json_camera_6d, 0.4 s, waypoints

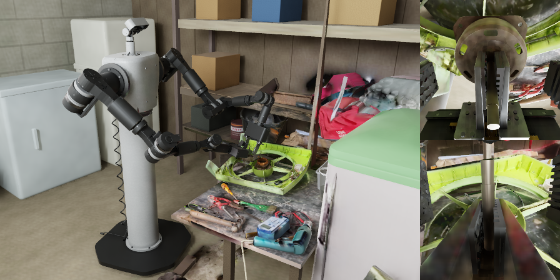R 212 64 2050, 81 12 58, 53 29 -80, 7. L 215 53 2048, -37 93 9, 53 28 -80, 80. Camera 936, 0 -94 -34
{"right": {"position": [0.212, 0.064, 2.050], "rotation": [0.261, -0.950, -0.172, 0.531, 0.290, -0.796], "gripper": 0.007}, "left": {"position": [0.215, 0.053, 2.048], "rotation": [0.767, 0.249, 0.592, 0.526, 0.285, -0.802], "gripper": 0.080}}

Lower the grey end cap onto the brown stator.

{"right": {"position": [0.212, 0.064, 2.050], "rotation": [0.260, -0.950, -0.170, 0.531, 0.288, -0.797], "gripper": 0.000}, "left": {"position": [0.209, 0.076, 2.055], "rotation": [0.768, 0.202, 0.607, 0.544, 0.294, -0.786], "gripper": 0.080}}
